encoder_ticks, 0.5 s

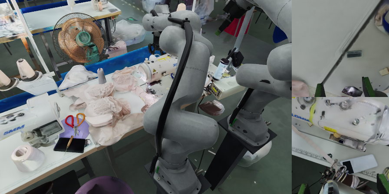R joints -46 -57 17 -150 37 104 -64, 350 -297 416, 37 19 -91, 43 -90 -1, 87. L joints -49 50 31 -67 -21 105 32, 635 -100 156, -8 10 -99, -77 -63 0, 53. Camera -270 553 877, 61 -37 -70, -53 -85 0
1528,1400,2246,346,2471,3234,1319,87,1488,2618,2397,1288,1811,3238,2411,53

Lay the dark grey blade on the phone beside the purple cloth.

1528,1400,2246,346,2471,3234,1319,87,1538,2823,2332,1491,1875,3101,2339,53
